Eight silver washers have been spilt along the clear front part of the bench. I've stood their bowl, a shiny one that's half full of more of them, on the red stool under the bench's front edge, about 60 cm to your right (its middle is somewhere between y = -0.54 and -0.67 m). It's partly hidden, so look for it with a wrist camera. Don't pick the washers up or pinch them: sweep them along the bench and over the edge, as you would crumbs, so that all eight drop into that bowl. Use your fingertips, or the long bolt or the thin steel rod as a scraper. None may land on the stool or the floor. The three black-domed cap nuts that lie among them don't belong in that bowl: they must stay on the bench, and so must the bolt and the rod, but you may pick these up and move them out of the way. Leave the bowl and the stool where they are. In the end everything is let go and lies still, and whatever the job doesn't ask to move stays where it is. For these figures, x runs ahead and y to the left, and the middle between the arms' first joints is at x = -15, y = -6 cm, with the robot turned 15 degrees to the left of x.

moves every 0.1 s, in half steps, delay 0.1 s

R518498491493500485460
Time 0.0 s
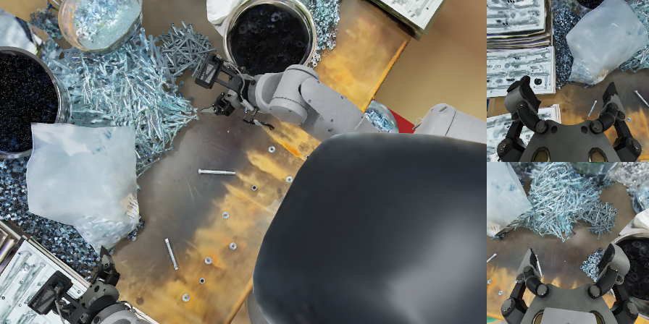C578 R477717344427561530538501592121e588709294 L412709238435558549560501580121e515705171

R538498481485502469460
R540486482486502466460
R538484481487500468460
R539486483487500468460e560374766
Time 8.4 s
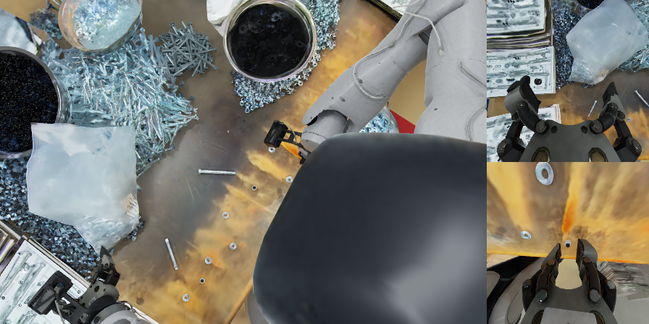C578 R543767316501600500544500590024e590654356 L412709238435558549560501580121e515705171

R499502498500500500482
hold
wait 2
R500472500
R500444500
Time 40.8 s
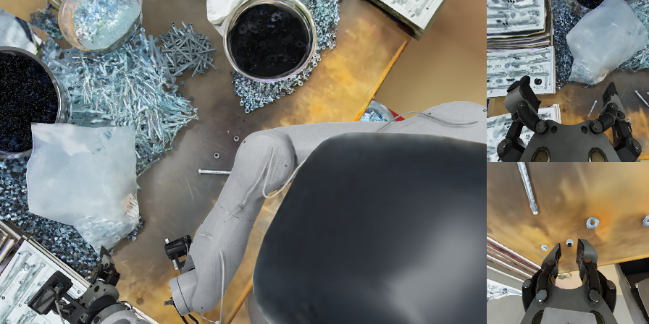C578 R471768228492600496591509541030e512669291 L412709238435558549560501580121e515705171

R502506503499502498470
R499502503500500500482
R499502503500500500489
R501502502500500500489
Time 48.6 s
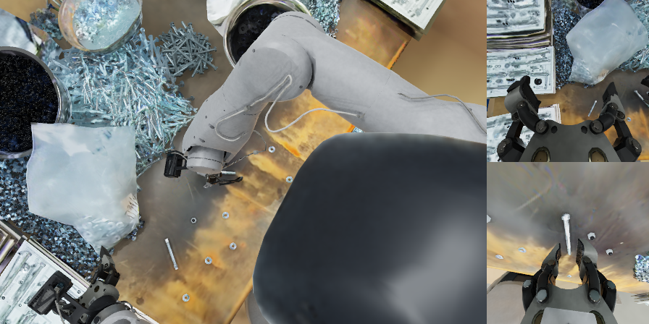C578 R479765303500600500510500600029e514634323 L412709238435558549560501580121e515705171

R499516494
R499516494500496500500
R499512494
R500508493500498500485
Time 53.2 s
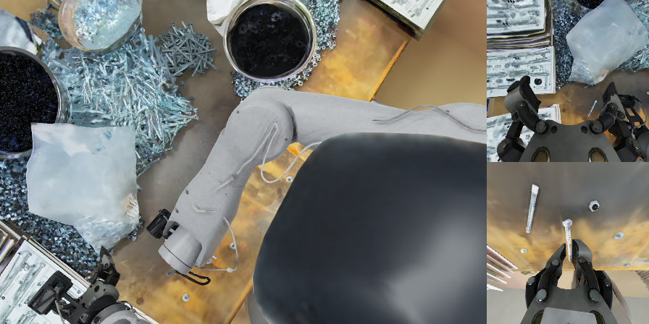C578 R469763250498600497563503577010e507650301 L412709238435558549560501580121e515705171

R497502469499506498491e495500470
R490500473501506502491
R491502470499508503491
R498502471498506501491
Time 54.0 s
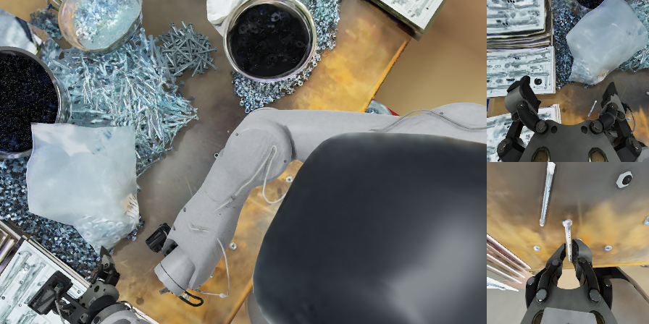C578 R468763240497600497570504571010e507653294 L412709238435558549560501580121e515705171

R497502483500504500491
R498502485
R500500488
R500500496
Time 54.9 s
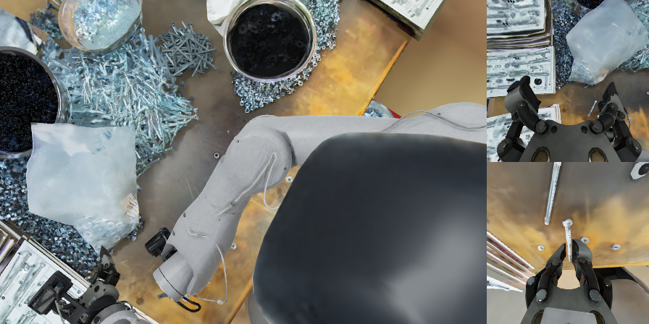C578 R467766237497600496572505569010e507656291 L412709238435558549560501580121e515705171

R503524498
R510508508505500497500
R520502521507498493500
R534502535506496494500
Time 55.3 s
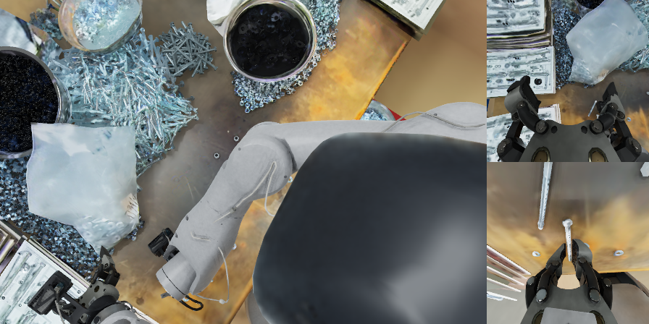C578 R468769238499600498571503570010e508658290 L412709238435558549560501580121e515705171

R543502546503494498500
R549502559502490499500
R552502564502488499500
R548502562502488499500
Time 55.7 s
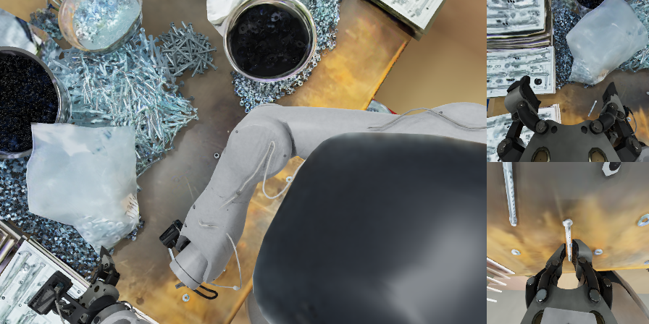C578 R477769246500600499567501574011e508655298 L412709238435558549560501580121e515705171

R546500563502484499500
R546500566502480499500
R542500563502480499500
R540500564502480499500
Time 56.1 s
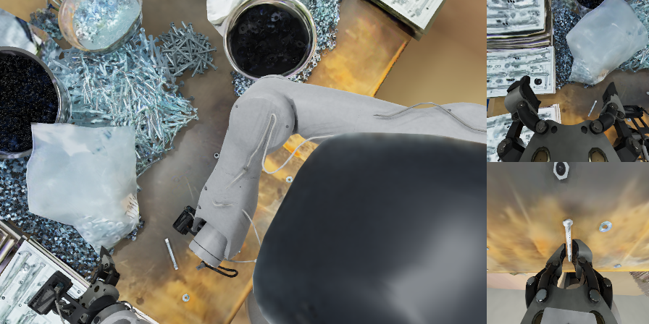C578 R486769257500600499557500582011e509650307 L412709238435558549560501580121e515705171

R540500567502478499500
R537500567502480499500e505462527
R533500569502488499500e508464528
R532500574502492499500
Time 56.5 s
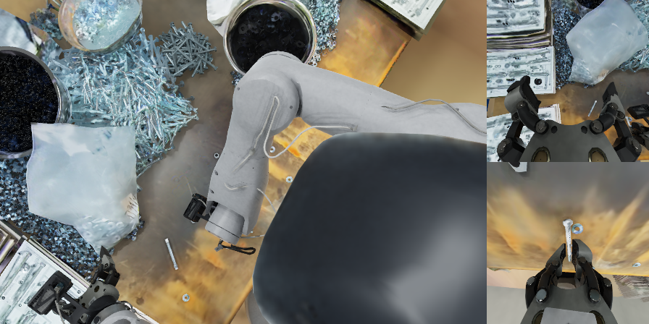C578 R493770268500600499545500590011e510644314 L412709238435558549560501580121e515705171

R528500572500494500500
R530500571
R532500574502504499500
R530500571502506499500
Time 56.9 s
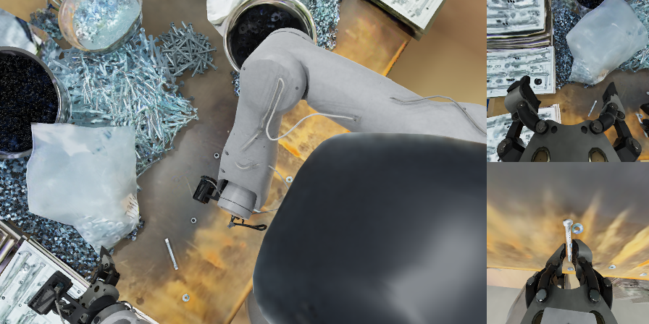C578 R499770282500600499541501591011e513639321 L412709238435558549560501580121e515705171

R529500569502510499500
R533500571502514499500
R531500568500516500500
R533498569500520500500
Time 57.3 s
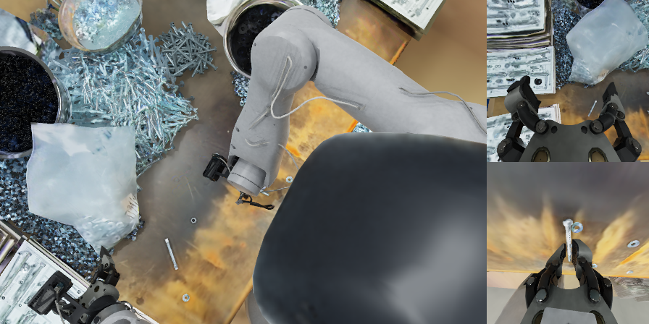C578 R504770295501600500547500588011e518637329 L412709238435558549560501580121e515705171

R536498569500524500500
R535500563500524500500
R538500561502528499500
R544498560500532500500
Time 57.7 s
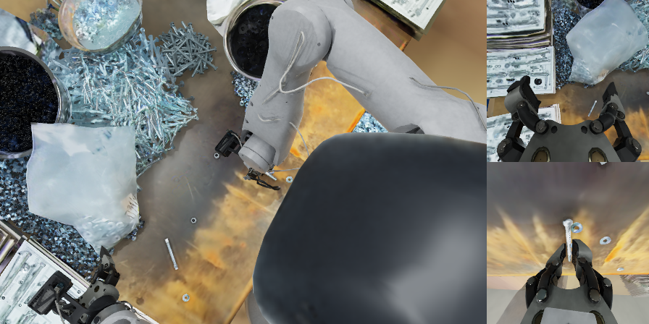C578 R511770307501600500561500579011e526635337 L412709238435558549560501580121e515705171

R537498548500524500500
R540500546500524500500
R546500547500526500500
R551500551502526499500
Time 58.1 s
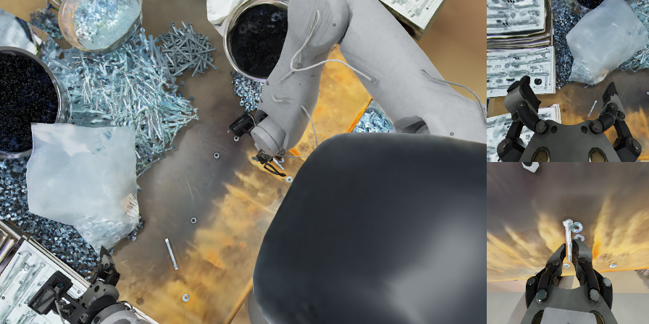C578 R519770317500600500574500567011e534634344 L412709238435558549560501580121e515705171

R552498545500524500500
R556498545498522501500
R559500546500522500500
R560500543502518499500
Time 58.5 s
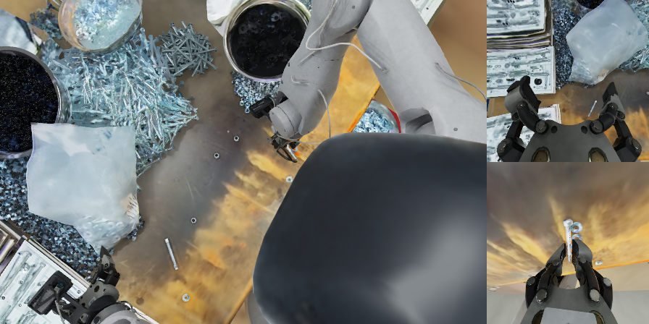C578 R529770326500600499584500555011e543632350 L412709238435558549560501580121e515705171

R562498539500514500500
R561498537500514500500
R564500535500508500500
R566500534500500500500
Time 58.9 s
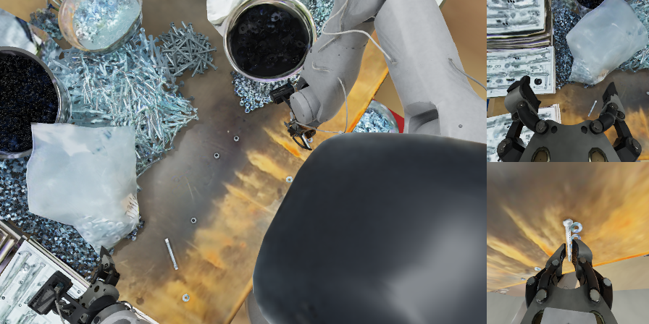C578 R541770334500600500588500547011e552631354 L412709238435558549560501580121e515705171

R565500532499498498500
R563498534499490498500
R564498538500480500500
R558500537502482499500
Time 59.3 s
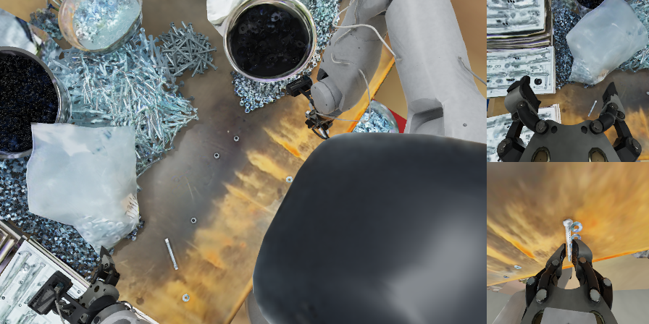C578 R553770340500600499585501553011e557629355 L412709238435558549560501580121e515705171

R557500538502476499500
R556500541500468500500
R561498552501472497500
R557498557501478497500
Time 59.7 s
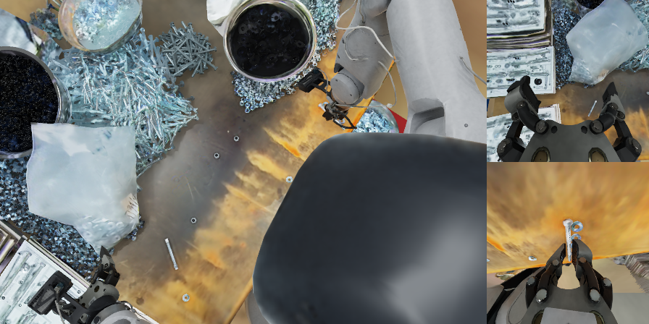C578 R564770347500600499573501568011e558628355 L412709238435558549560501580121e515705171

R541500543502488499500
R523500526502512499500
R511500514500530500500
R510500515500538500500
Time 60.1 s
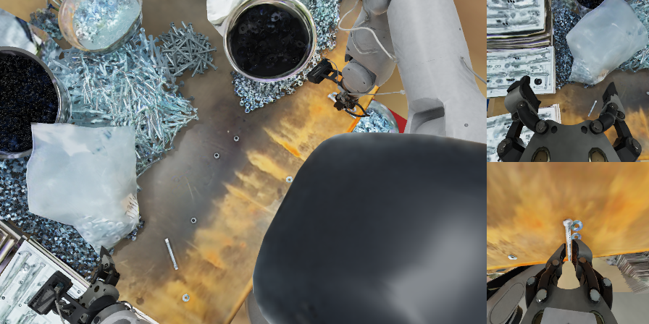C578 R571770355501600499573500569011e560628356 L412709238435558549560501580121e515705171

R508500516501538502500
R510500515501538502500
R511500514500538500500
R513500513500536500500
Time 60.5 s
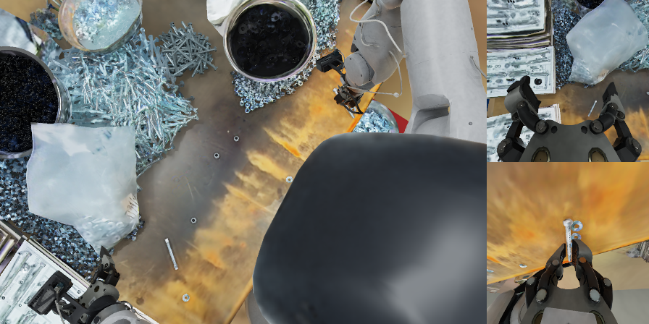C578 R573770357500600499589500546011e566628357 L412709238435558549560501580121e515705171

R512500511500536500500
R515500509500538500500
R514500510501538502500
R515500509501538502500
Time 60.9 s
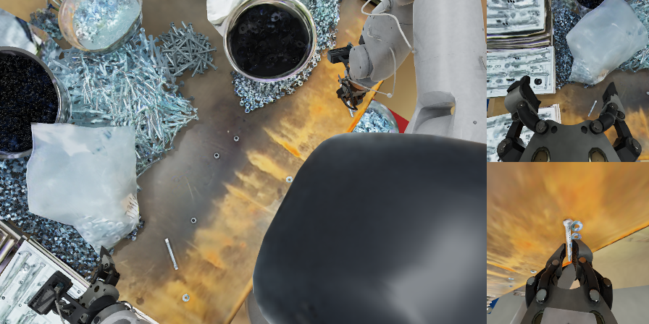C578 R576770359500600499598500521011e572628358 L412709238435558549560501580121e515705171

R517500508500538500500
R516500507500538500500
R516500507500538500500
R517500504500536500500
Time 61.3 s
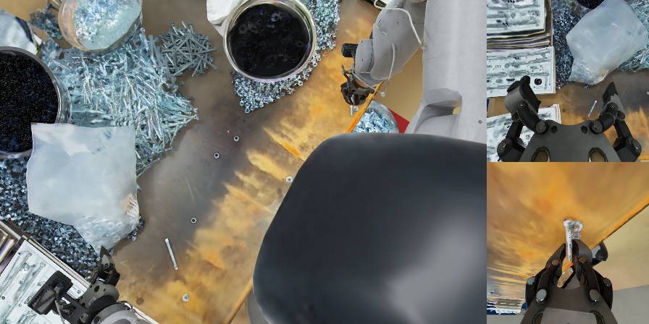C578 R579770361500600499600500494011e578628358 L412709238435558549560501580121e515705171

R517500504501536502500
R515500502501538502500
R517500501500538500500
R526500496500534500500
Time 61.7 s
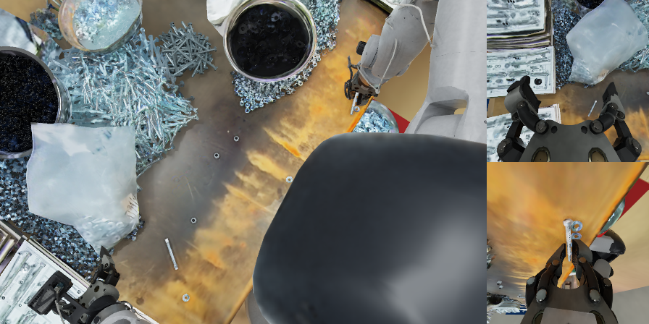C578 R582770361500600499595500467011e584628358 L412709238435558549560501580121e515705171

R534500490500530500500
R549500476500516500500
R560500467
R567500463
